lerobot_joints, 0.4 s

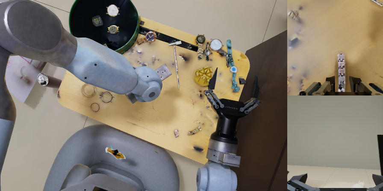R joints -88 69 24 121 15 4 5, 475 -188 350, 98 19 3, 19 -98 1, 103. L joints -23 -79 105 -88 -139 26 -37, 355 28 25, 0 0 -100, -58 -82 0, 24. Camera 293 9 1056, 4 1 -100, 37 -93 1
{"right_j1.pos": -87.6, "right_j2.pos": 69.0, "right_j3.pos": 24.3, "right_j4.pos": 120.7, "right_j5.pos": 15.2, "right_j6.pos": 3.9, "right_j7.pos": 5.2, "right_grip.pos": 100, "left_j1.pos": -22.7, "left_j2.pos": -78.5, "left_j3.pos": 104.7, "left_j4.pos": -88.4, "left_j5.pos": -138.5, "left_j6.pos": 25.9, "left_j7.pos": -37.3, "left_grip.pos": 23}

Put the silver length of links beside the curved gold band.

{"right_j1.pos": -87.6, "right_j2.pos": 69.0, "right_j3.pos": 24.3, "right_j4.pos": 120.7, "right_j5.pos": 15.2, "right_j6.pos": 3.9, "right_j7.pos": 5.2, "right_grip.pos": 100, "left_j1.pos": -20.4, "left_j2.pos": -78.3, "left_j3.pos": 103.8, "left_j4.pos": -86.5, "left_j5.pos": -137.1, "left_j6.pos": 26.3, "left_j7.pos": -37.3, "left_grip.pos": 23}
